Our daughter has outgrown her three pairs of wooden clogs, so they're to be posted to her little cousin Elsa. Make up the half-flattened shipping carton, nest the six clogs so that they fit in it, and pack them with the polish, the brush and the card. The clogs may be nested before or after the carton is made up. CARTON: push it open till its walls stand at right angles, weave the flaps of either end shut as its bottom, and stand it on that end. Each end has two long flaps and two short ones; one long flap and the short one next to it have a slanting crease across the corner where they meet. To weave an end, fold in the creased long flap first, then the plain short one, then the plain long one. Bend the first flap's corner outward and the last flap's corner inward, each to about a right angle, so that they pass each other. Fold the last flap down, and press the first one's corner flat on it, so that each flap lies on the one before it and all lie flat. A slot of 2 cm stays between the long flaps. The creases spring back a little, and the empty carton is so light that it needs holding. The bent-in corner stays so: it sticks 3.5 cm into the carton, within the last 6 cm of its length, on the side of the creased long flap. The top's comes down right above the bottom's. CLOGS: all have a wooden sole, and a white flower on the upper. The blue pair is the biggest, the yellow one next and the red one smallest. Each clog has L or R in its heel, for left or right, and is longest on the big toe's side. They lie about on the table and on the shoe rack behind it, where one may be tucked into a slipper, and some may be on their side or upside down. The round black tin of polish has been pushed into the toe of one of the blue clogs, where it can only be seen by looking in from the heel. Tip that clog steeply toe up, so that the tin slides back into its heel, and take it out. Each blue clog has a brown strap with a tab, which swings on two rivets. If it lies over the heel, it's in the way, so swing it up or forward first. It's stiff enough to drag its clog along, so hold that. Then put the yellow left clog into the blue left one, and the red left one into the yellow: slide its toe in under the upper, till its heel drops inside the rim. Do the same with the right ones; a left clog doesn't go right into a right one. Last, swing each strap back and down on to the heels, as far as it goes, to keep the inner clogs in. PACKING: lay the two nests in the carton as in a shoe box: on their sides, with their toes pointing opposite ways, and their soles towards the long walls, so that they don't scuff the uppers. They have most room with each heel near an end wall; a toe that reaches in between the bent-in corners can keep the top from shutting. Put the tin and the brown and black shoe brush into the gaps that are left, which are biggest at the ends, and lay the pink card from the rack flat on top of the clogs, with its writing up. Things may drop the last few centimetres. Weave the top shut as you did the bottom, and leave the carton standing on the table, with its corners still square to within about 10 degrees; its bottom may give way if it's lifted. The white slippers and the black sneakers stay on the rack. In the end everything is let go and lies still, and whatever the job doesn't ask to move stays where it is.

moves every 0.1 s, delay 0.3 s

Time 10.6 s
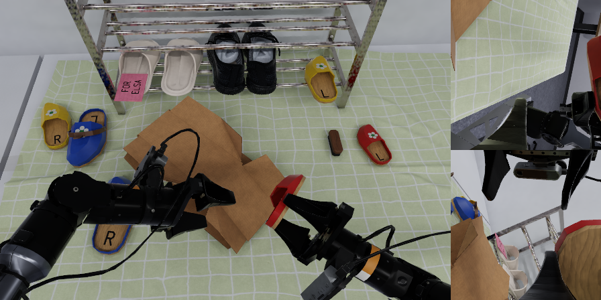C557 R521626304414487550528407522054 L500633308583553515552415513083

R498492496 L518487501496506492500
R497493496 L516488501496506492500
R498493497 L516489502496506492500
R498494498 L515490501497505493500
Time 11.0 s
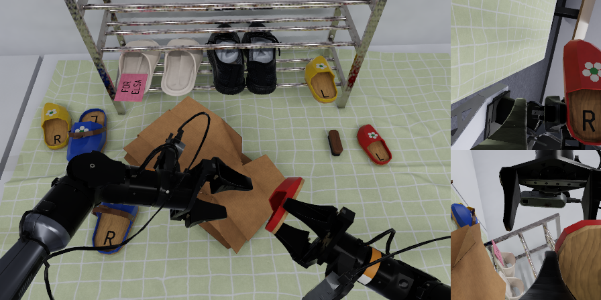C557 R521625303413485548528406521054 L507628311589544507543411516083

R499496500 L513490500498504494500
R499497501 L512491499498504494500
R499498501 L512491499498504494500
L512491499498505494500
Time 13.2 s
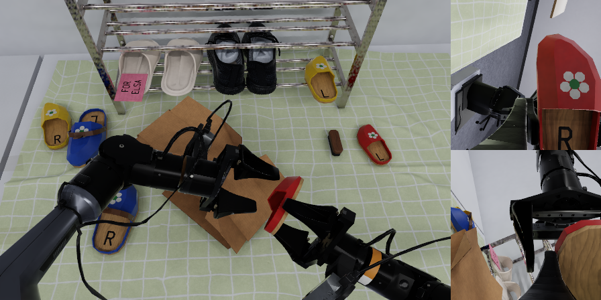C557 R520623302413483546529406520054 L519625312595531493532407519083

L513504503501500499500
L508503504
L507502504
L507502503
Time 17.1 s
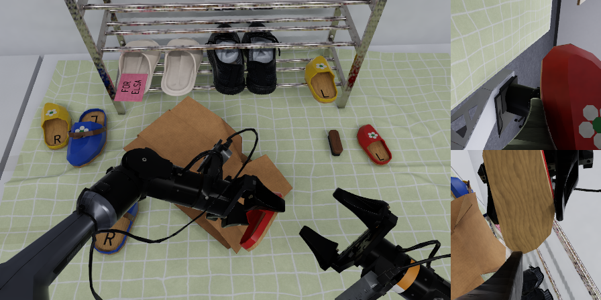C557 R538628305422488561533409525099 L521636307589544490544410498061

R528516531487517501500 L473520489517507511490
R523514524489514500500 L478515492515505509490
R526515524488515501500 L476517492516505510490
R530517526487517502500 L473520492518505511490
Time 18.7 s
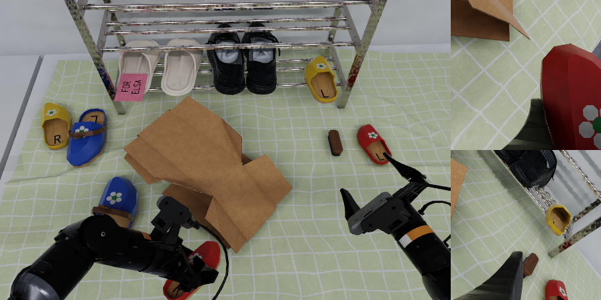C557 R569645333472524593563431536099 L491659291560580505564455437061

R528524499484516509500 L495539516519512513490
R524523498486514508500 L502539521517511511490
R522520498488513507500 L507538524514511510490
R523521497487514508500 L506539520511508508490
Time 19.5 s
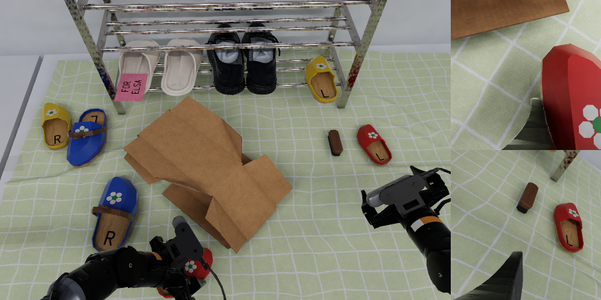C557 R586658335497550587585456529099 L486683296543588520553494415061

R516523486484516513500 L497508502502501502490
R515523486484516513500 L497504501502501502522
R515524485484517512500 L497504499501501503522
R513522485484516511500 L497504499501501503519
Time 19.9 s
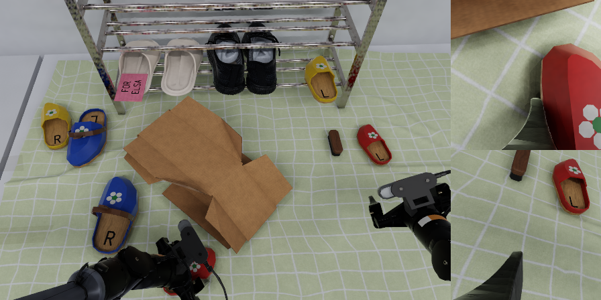C557 R592664332503564577594471520099 L487691298543587523552497415061

R511521484484516511500 L496504499
R507519483484515513500 L497504499
R505518481485515514500 L498503499
R501516481485514515500 L499502499
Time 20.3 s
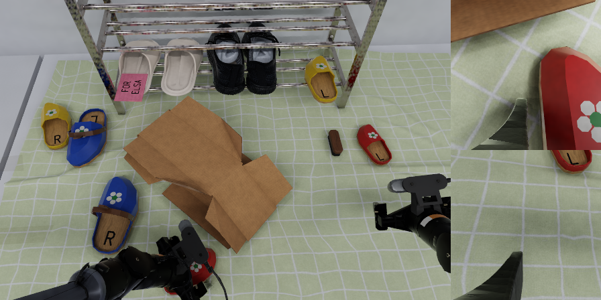C557 R595671328506576565599488505099 L487691298542587524552499414082

R500516481485514516500
R496513483486513516500
R492511484487512517500
R488508485487511518500
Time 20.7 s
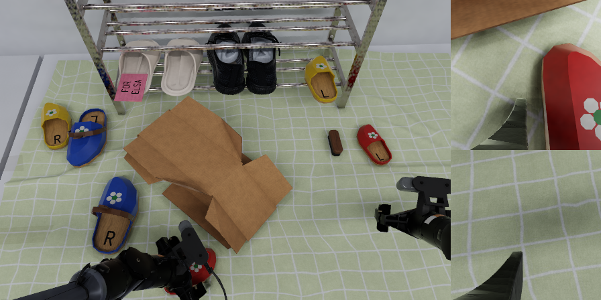C557 R597676323503586552599503488099 L486691298541588525552500414083

R486507485488511519500
R484505486488511520500
R483503487488510520500
R481499490489509521500
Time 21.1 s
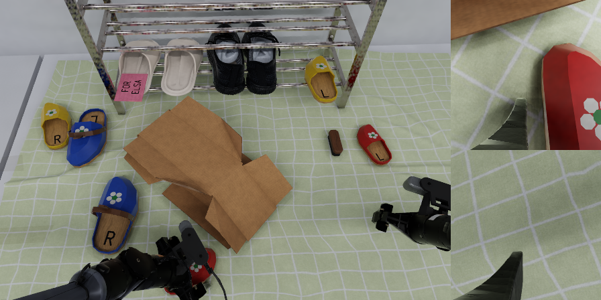C557 R594678319493591540594519473099 L486691298541588525551500414083

R479495492490509522500
R477492494492509523500
R476490495492508524500
R476487498493507524500
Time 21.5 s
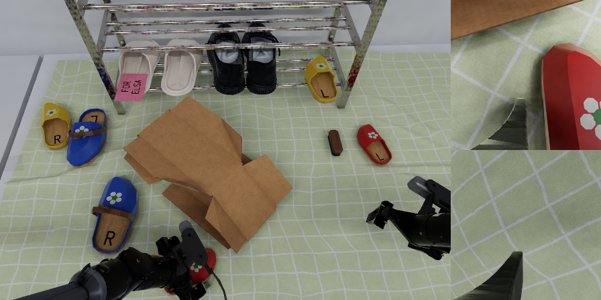C557 R589678316478592531584534458099 L486691298541588525551500414083

R476484499494506524500
R478481501495505523500
R480481502497504521500
R484482502498503518500
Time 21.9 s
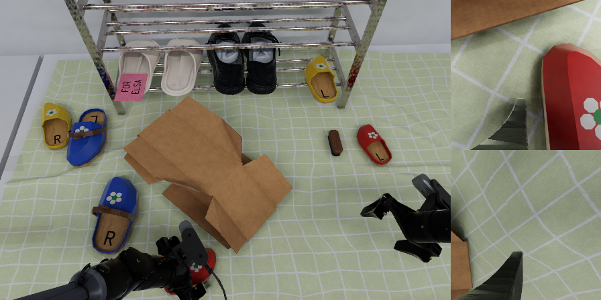C557 R582674316459587529568550446099 L486691298541588525551500414083

R489488500498501512500
R491490500498501510500
R492491500498500509500
R492491500498501510500
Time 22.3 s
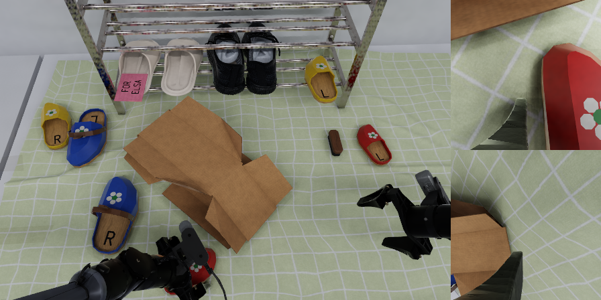C557 R577669318444578529554560441099 L486691298541588525551500414083

R492491500499501509500
R492491499499501509500
R492491499499501509500
R493492499498500508500
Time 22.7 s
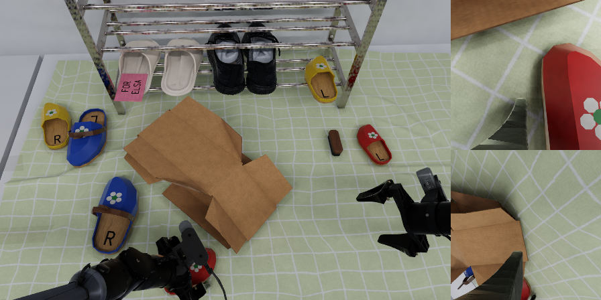C557 R575666319439574530547564439099 L486691298541588525551500414083

R495494499499500506500
R496496498499499504500
R497498497499499503500
R498498497499499503500
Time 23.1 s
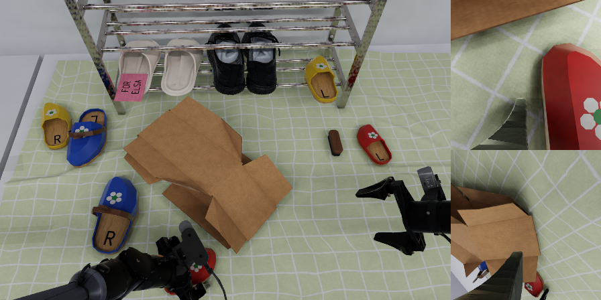C557 R573664319435570531542566438099 L486691298541588525551500414083

R498498497499499503500
R497499497499499503500
R498499497
R499499498
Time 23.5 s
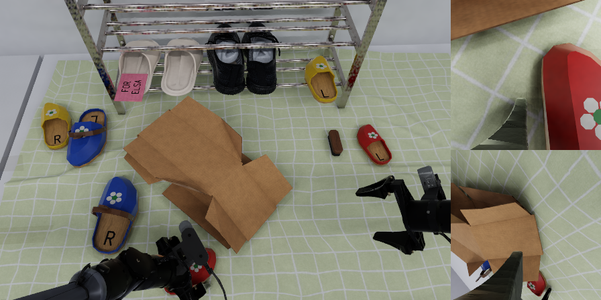C557 R573664319434569531540567438099 L486691298541588525551500414083

hold
hold
hold
hold
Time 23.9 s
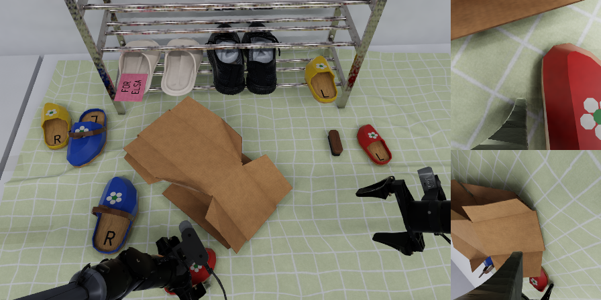C557 R572663319433568530539567437099 L486691298541588525551500414083

L492487496
L485473492
L474468492499495500514
L466469497500490500514
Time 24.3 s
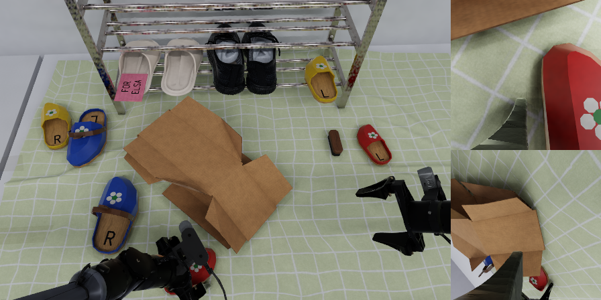C557 R572663319432567530540567438099 L486691298541588524551500414083

L470477500500489499508
L469482506500486500500
L466485512500482500500
L462485519501478501500
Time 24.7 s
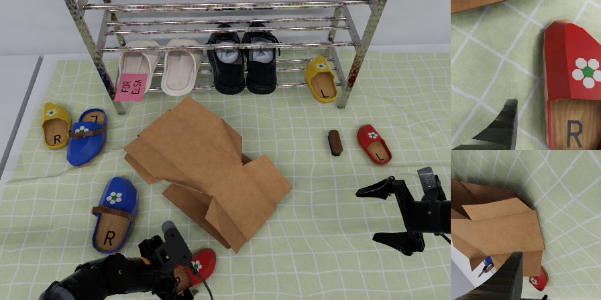C557 R572663319432567530540567438099 L478684295539589524556498417096

L461485522501478501500
L462484525502478501500
L463482527502478501500
L463481528503477501500
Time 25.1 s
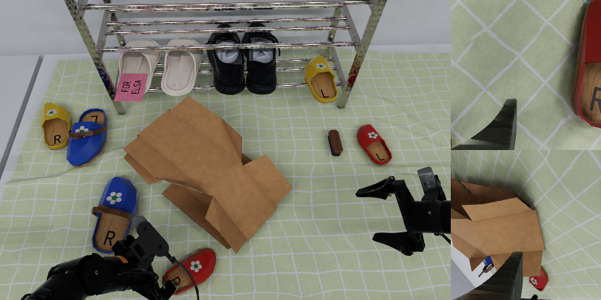C557 R572663319432567530540567438099 L467682296533590528571496430097

L462481528502477502500
L473485520502484501500
L475487519502486501500
L476488517501487501500
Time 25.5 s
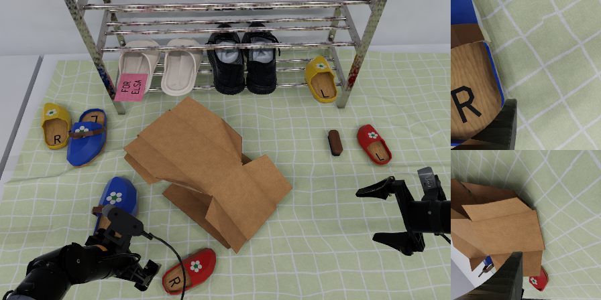C557 R572663319432567530540567438099 L455679303523591534587497450097

L475488518501486502500
L482489514502490502500
L484490513502491502500
L485490513502492501500
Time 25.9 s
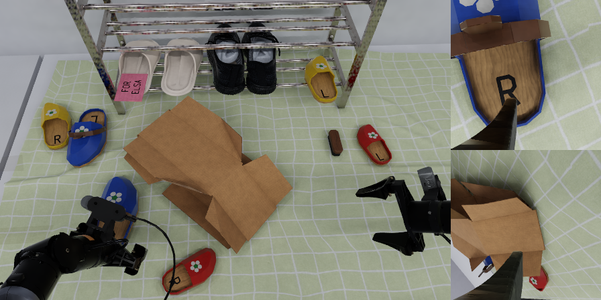C557 R572663319432567530540567438099 L446677308516592537594497467097

L484489514503492501500
L486489513503493501500
L487489512503494501500
L487489511503494502500
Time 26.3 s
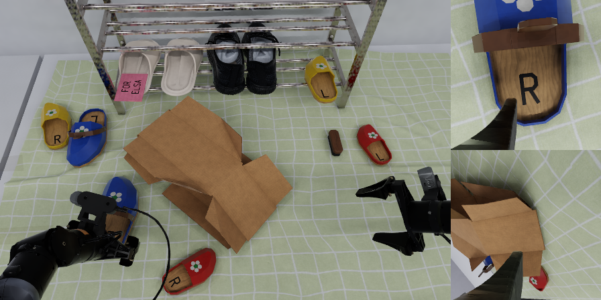C557 R572663319432567530540567438099 L443677310512592537597498474097

L487489511503494502500
L488489511502494502500
L491490510502496501500
L493490508503497501500
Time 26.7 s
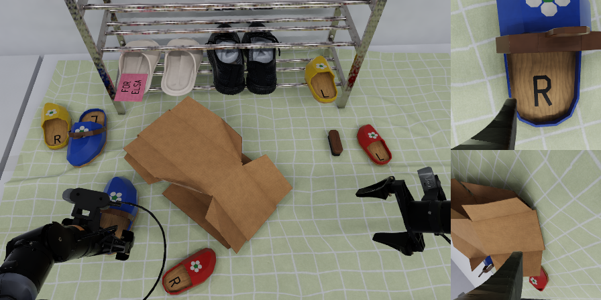C557 R572663319432567530540567438099 L440677311509592537598498480097

L495491506503499501500
L495491506503499501500
L496491506503499501500
L496491506503499501500
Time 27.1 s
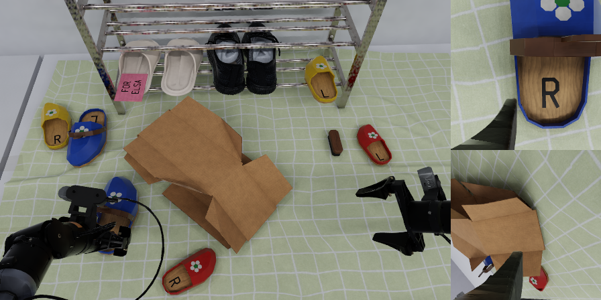C557 R572663319432567530540567438099 L438676312508593537599499484097

L497492505
L497494504
L498496502
L499497501
L500498500
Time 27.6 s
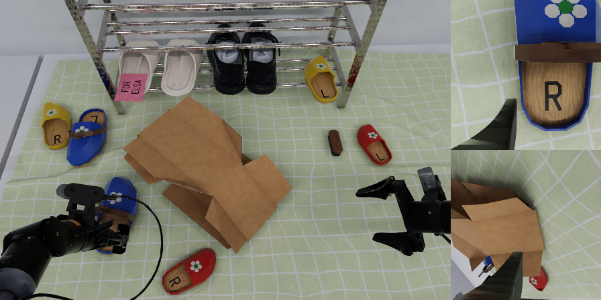C557 R572663319432567530540567438099 L437675313507592538599499484097

hold
hold
hold
hold
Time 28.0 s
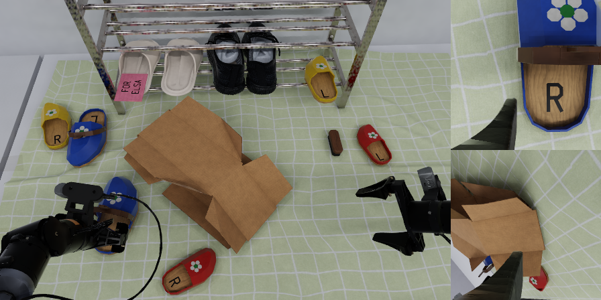C557 R572663319432567530540567438099 L437674314506592539599500485097

L499514501501500500500
L498524503502499500500
L497527503
L498528503501499500500
L498525503501500500500
L498523503501500500500
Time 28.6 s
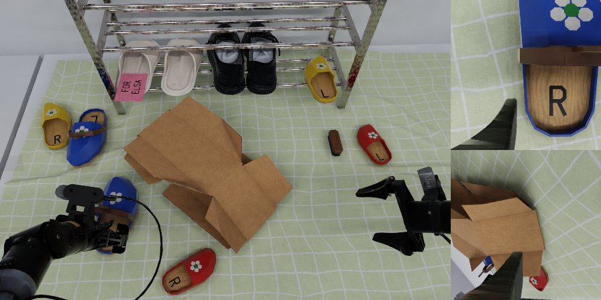C557 R572663319432567530540567438099 L437677314506591541599500485097

L498521502
L498516501
L499514500500499500500
L499513500499498501500
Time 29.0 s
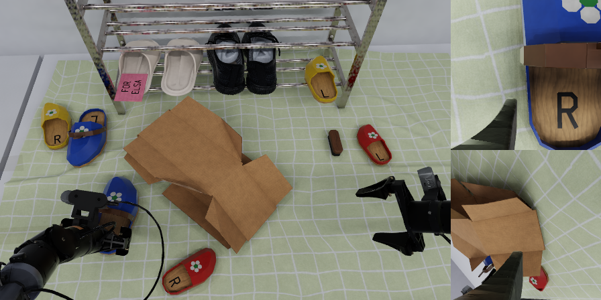C557 R572663319432567530540567438099 L436684316506590543599500485097

L499514501
L499515501
L501515501499499502500
L502512500
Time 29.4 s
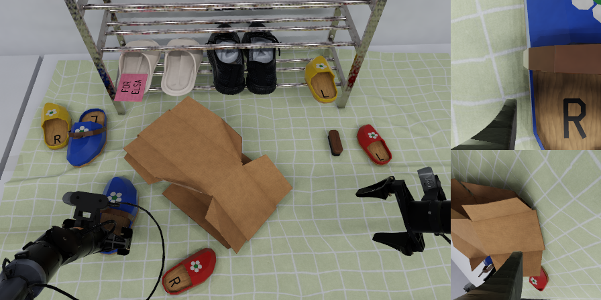C557 R572663319432567530540567438099 L436687317506590544599501486097

L502509498
L501507497
L501507496498500500460
L501507496497500500460
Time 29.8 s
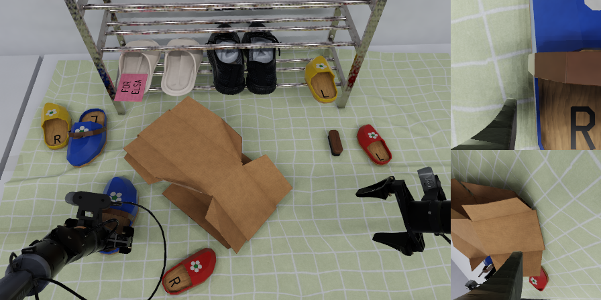C557 R572663319432567530540567438099 L435689318504589545599503487097

L501507496498500500460
L501507496498500500460
L501506496498500500460
L501506496498500500460
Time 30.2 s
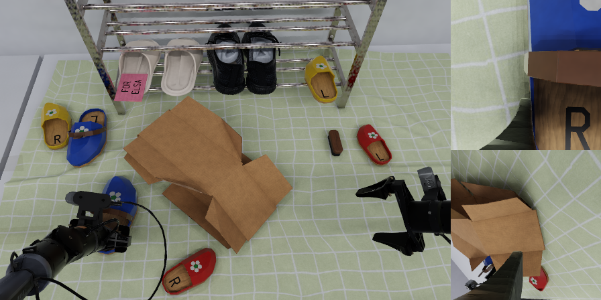C557 R572663319432567530540567438099 L435689318503589545599503487077

L501507496
L501507496
L501506496
L501506496
L501506496
L501506496
L501507496
L501506496
L501506496498500500514
L501507496498500500511
L501507496498500500509
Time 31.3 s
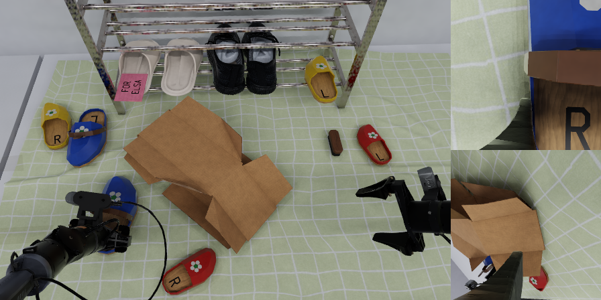C557 R572663319432567530540567438099 L435689318503589545599503487077

L501504498
hold
hold
hold
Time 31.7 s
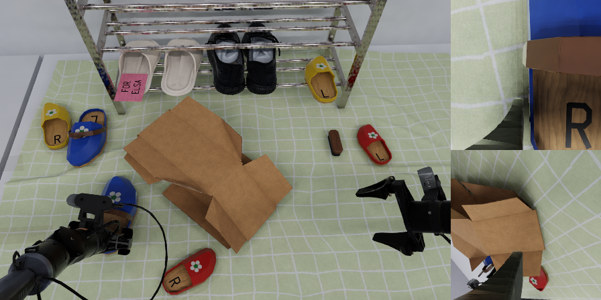C557 R572663319432567530540567438099 L436691317503590543599502488087

hold
L500501500499500500460
L500501500499500500460
L500500500500500500460
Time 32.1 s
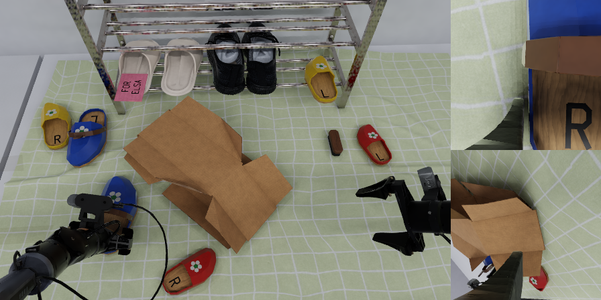C557 R572663319432567530540567438099 L436691317503590543599502488087

L500500500500500500460
L500500500500500500460
hold
hold
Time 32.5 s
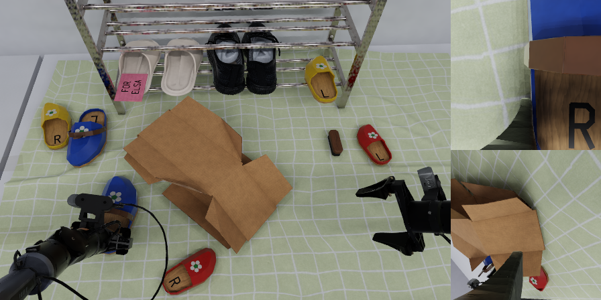C557 R572663319432567530540567438099 L436691317503590543599502488076

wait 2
L500483499
L500465498
L499445494
L498432491
L497425488
L497424484
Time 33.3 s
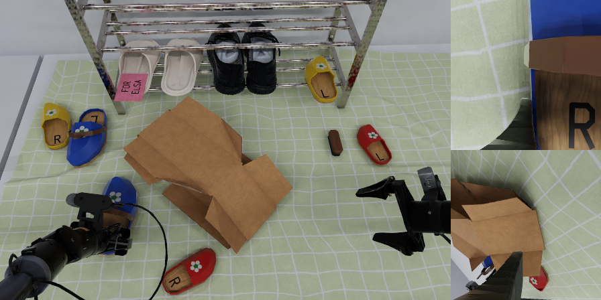C557 R572663319432567530540567438099 L436686316504591541599501487076

L498424482
L499424481
L511429479501503501490
L523435477501508501490
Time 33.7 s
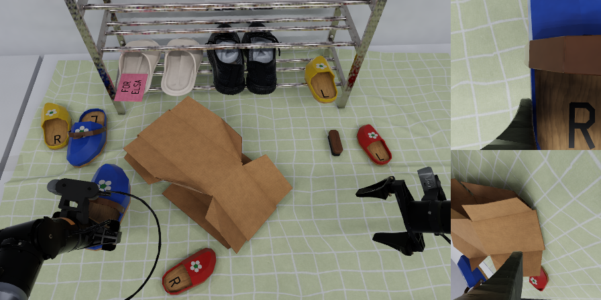C557 R572663319432567530540567438099 L437664312504591541599502485076

L534455479501512500490
L539472482502513500490
L540483485502514500490
L526487491503508500490
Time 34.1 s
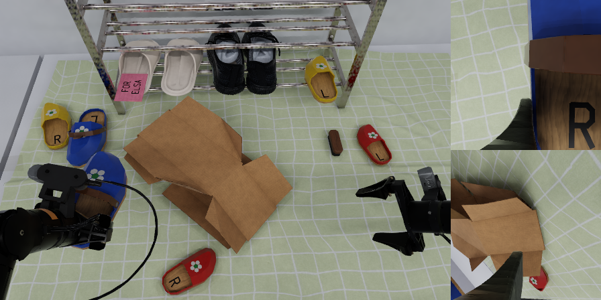C557 R572663319432567530540567438099 L442644306506591540598502479076

L526488493503508499490
L531489493504510499490
L539489492503514499490
L541490492503514499490
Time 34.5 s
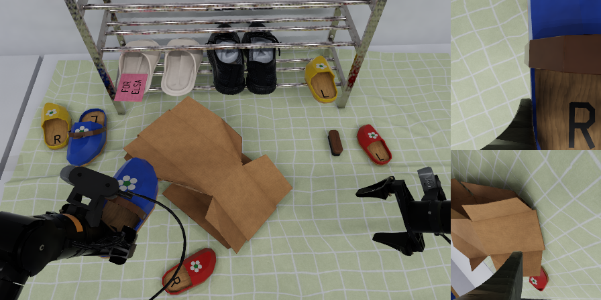C557 R572663319432567530540567438099 L454641301512592537593502464076

L542491493502514499490
L542492493502514499490
L543492494502514499490
L544492494502514498490
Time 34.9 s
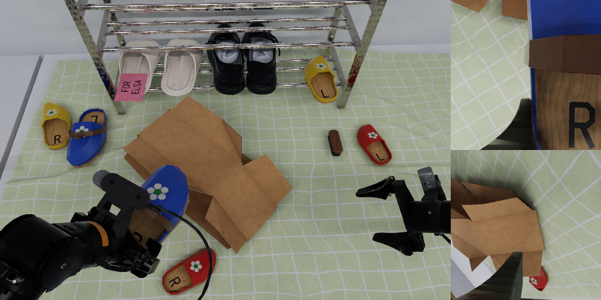C557 R572663319432567530540567438099 L467639298518592535586502449076

L545491495503514497490
L546492496503514497490
L546492496503514497490
L547493496503514497490
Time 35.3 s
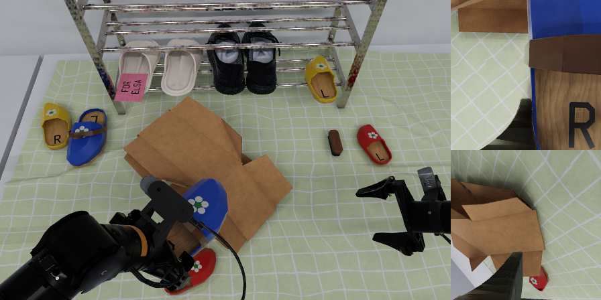C557 R572663319432567530540567438099 L481640294522593529575502434076

L533492498503510496490
L532497500503509496490
L535503501502509497490
L543507501502510497490
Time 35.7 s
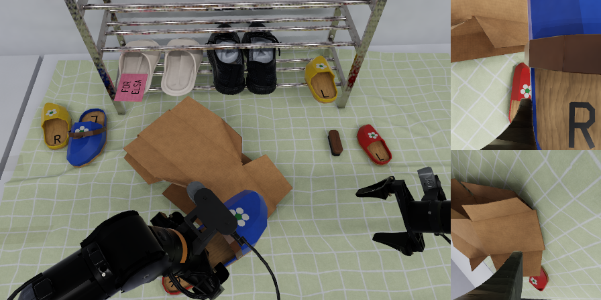C557 R572663319432567530540567438099 L495641292526593524564502423076

L535503501502508496490
L532508504502505495490
L531513506502504495490
L535520507502503496490
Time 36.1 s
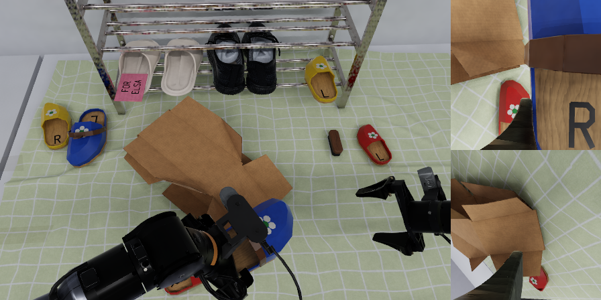C557 R572663319432567530540567438099 L505645292528594522556503417076

L527515505502502497490
L525517506502502497490
L526520508502501496490
L529525509502501496490
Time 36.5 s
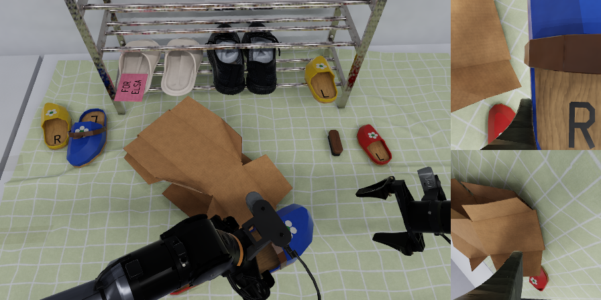C557 R572663319432567530540567438099 L514652293530593520552502414076

L523518508502500497490
L524518508502500497490
L526519509502500497490
L531523510502501496490
